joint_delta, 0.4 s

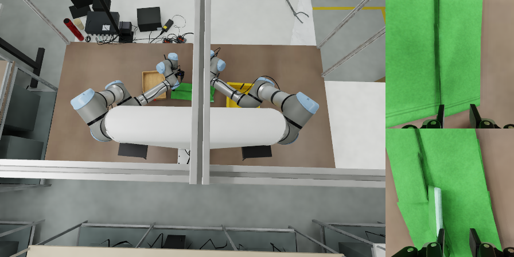R joints 46 -26 45 -95 142 -29, 544 -99 55, -47 2 -88, 83 -33 -45, 33. L joints -46 -143 -62 -76 -138 56, 514 185 57, -47 3 -88, -88 8 47, 34. Camera -196 13 1655, 21 0 -98, 1 -100 0

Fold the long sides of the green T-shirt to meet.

R501501501497500500501 L499500500499501499501
